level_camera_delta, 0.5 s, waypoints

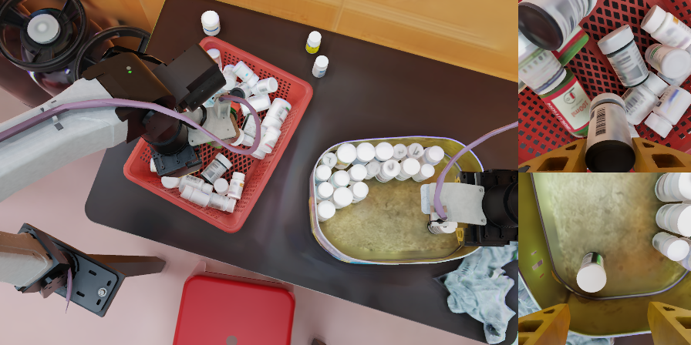R 320 637 75, -9 99 5, 2 -5 100, 51. L -120 662 172, 6 100 -4, 36 -6 -93, 28. Camera 768, 1 98 21, 100 -1 0

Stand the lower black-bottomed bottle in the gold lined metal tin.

R426466514523484544505 L504464495486496457494
